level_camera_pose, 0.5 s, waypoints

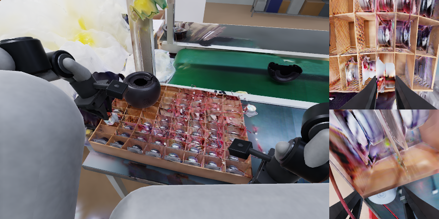R 243 436 146, 0 100 -1, 65 1 76, 49. L -180 365 334, 25 97 -5, -23 1 -97, 22. Base. Camera 459, -1 72 70, 100 1 0
R561609286500600499565501576049 L455591333525597495477501403022 B500500500

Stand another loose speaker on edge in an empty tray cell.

R561609286500600499565501576050 L455593333524597495477501403009
